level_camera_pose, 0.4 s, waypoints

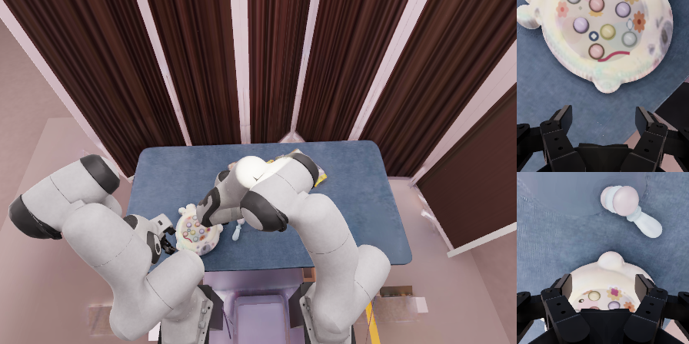R -160 1199 481, -17 98 -4, 29 1 -96, 69. L -382 1204 351, 12 99 10, 68 -1 -73, 69. Camera 1327, 1 86 51, 100 -1 0
R460800370483598496529501404069 L405801338512599510568499427069

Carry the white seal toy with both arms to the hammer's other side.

R465787370484599495529499404069 L402787335512599511569500427069
